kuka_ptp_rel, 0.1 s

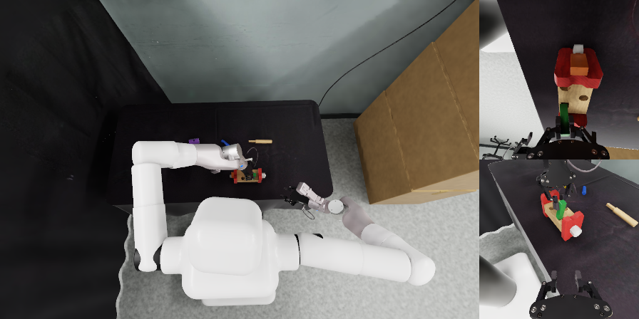R joints 79 101 -132 -113 43 -21 23, 246 -265 81, 44 70 -57, 85 -53 1, 33. L joints -102 7 125 -88 92 -34 20, 335 -106 100, -12 -38 -92, 99 -2 -12, 14. Camera 19 -23 1189, 35 -2 -94, -4 -100 1

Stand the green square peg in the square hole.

R: GRIP(34.2)
L: PTP_REL {A1 0.12, A2 -0.16, A3 -0.05, A4 0.32, A5 0.07, A6 -0.03, A7 0.07}
L: GRIP(0.0)
